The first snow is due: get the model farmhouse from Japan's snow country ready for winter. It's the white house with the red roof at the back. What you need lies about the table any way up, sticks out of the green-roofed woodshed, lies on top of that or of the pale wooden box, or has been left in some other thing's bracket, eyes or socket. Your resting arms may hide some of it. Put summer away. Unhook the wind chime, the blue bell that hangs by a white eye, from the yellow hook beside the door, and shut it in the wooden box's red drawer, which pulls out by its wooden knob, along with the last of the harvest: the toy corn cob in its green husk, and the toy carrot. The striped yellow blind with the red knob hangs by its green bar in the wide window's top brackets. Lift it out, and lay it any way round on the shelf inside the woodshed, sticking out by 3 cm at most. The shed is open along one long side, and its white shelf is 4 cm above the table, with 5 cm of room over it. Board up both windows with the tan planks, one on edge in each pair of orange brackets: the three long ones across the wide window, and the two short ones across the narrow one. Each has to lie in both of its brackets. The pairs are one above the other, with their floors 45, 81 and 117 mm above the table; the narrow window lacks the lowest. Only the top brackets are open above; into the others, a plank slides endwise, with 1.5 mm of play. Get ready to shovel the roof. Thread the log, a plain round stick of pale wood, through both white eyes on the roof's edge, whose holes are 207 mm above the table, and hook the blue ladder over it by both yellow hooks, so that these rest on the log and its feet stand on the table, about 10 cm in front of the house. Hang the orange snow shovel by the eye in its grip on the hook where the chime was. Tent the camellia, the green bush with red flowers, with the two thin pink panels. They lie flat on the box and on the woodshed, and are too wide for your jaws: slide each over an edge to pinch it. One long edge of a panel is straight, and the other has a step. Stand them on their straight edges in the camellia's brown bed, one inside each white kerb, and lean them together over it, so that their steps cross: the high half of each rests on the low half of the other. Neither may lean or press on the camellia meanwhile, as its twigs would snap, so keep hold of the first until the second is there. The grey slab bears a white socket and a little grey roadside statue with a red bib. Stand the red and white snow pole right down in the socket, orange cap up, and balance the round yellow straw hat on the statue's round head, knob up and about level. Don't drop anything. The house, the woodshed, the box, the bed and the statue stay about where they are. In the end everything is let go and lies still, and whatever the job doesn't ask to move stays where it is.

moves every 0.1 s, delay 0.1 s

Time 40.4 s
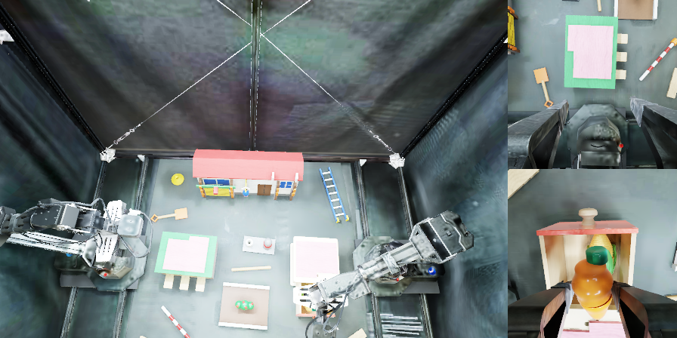C564 R560781275505600499600495493034 L432731309546589498497499400063

R507527500
R506524500
R506520500
R506516500
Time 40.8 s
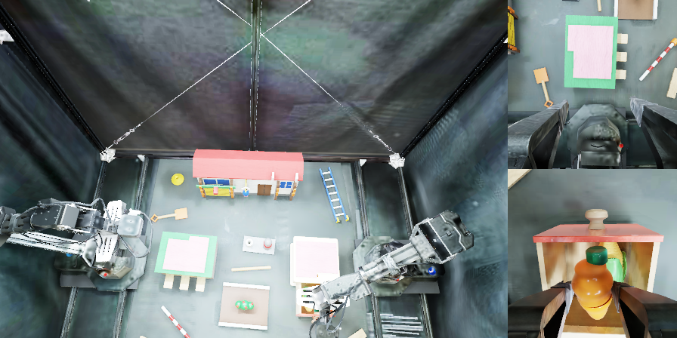C564 R561789275504600498600496493034 L432731309546589498497499400063

R505510500
R505506500
R504504499
R504503499
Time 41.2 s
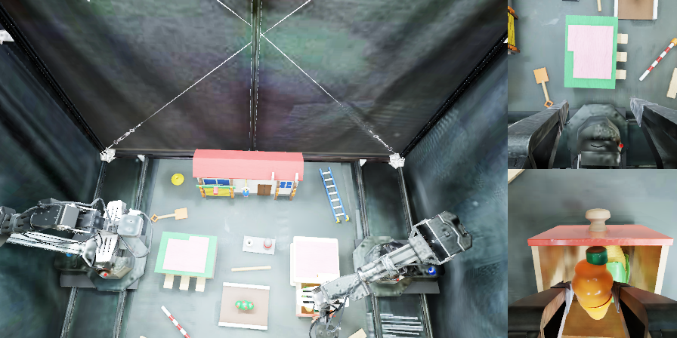C564 R561791275504600498600496493034 L432731309546589498497499400063

R504503499
R504503500
R503502500
R502501500
hold
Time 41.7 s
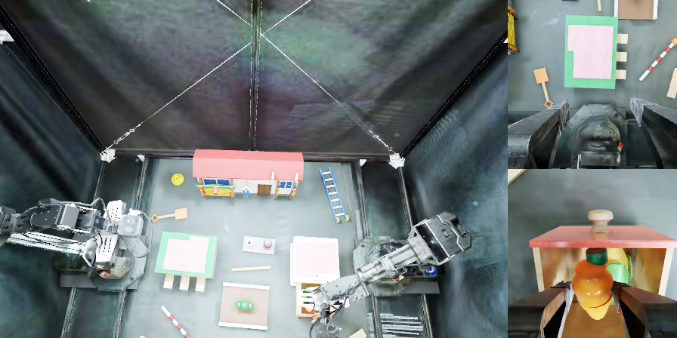C564 R562792275505600499600495494034 L432731309546589498497499400063

hold
hold
hold
R500500500500500499514 L508506506501496498500
R500500500500500499513 L517512512503493495500
